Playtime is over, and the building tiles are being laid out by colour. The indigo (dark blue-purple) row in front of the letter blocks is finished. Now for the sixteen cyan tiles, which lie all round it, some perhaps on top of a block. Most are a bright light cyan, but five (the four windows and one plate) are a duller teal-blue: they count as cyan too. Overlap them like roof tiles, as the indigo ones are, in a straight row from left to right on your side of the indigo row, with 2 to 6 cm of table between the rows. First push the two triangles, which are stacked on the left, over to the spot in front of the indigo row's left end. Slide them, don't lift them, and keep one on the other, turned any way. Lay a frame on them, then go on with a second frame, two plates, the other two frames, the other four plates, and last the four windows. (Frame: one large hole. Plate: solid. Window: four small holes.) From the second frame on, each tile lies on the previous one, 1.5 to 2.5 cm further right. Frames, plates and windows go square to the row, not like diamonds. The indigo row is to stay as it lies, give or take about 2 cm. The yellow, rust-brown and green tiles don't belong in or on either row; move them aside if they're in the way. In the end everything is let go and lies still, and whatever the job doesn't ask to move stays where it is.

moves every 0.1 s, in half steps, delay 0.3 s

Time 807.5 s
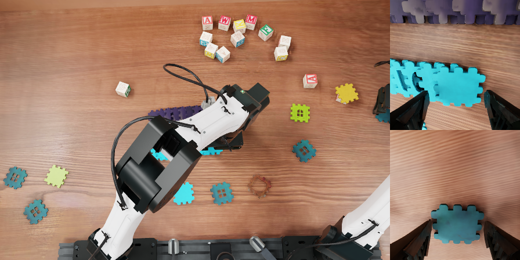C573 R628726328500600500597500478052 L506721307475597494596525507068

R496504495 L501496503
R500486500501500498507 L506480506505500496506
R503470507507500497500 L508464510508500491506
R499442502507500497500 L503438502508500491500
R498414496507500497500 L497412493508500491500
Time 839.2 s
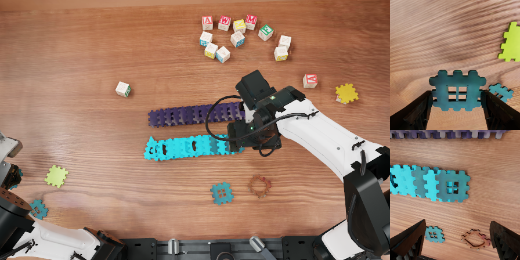C573 R528709302481598499598519509076 L377708285495600498594504466052

R585484483509486489500 L575478515504488509500
R585482483511486490500 L574478516505486510500
R585484483511486490500 L573478518507484511500
R585484483509484489500 L571480517507484511500
R585486483507484488500 L570482519508484510500
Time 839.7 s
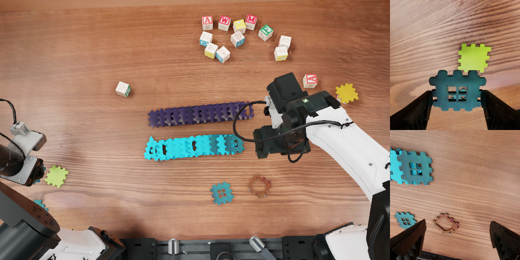C573 R546708296489599498599511513076 L396706287495600497595504468052

R586486481507484488500 L570482519508484510500
R586488481507484488500 L573484518507482509500
R587488480508486491500 L573482518507482509500
R587488480507486492500 L574484516507480509500
R558488486508486495500 L573484514507480509500
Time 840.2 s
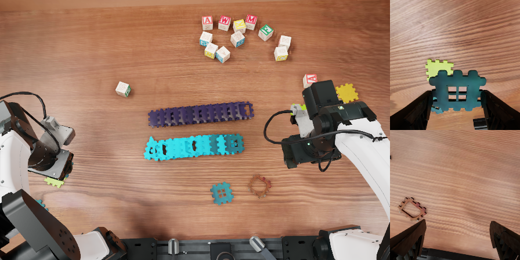C573 R563707291497600498598504517076 L413705290492600497596507472052

R528488496507486497500 L576486513508480507500
R509490501505490499500 L573486514508480507500
R505490503504496500500 L575486515508480507500
R505490503504498500500 L575486515508480507500
R505490503507498500500 L575486515508478507500
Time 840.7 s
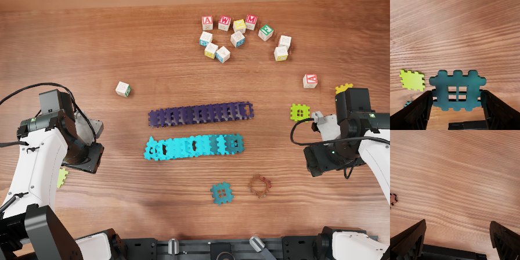C573 R573707288500600498597501523076 L430705293490599496597509476052

R504490505507500500500 L574486516509478505500
R502494504 L574486521509478505500
L575486526509478505500
L578482533511480504500
L581480537513480505500
